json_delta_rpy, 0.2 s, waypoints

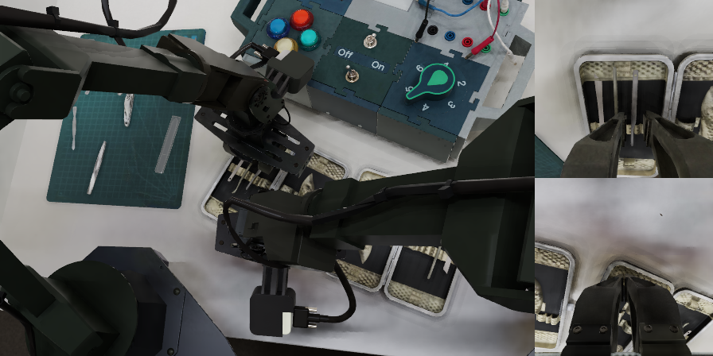R 112 106 15, 5 6 -100, 3 100 6, 0. L 226 148 28, -6 9 -99, -49 -87 -5, 12. Camera -4 -1 712, 28 19 -94, 5 -98 -18

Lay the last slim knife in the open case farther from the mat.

{"right": {"position": {"x": -0.8, "y": -4.4, "z": -6.9}, "rotation": {"roll": -0.9, "pitch": 0.1, "yaw": -0.1}}, "left": {"position": {"x": 0.8, "y": 3.2, "z": 5.1}, "rotation": {"roll": 0.1, "pitch": 0.1, "yaw": 0.1}, "grip": 0.17}}
